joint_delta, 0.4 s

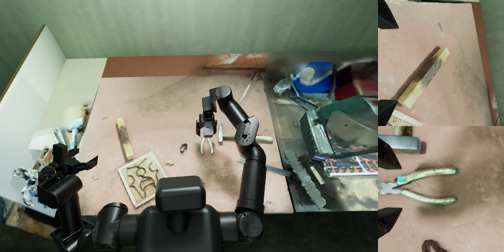R joints 81 -165 -73 -38 1 -68 73, 540 -129 65, 0 0 -100, 1 100 0, 61. L joints 5 36 47 -141 -18 80 -91, 378 452 177, 76 -28 -59, -37 -93 -3, 103. Camera -124 -49 1155, 55 1 -83, -1 -100 -2

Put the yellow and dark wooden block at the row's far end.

R499500500500500500501501 L533607463556508396554500
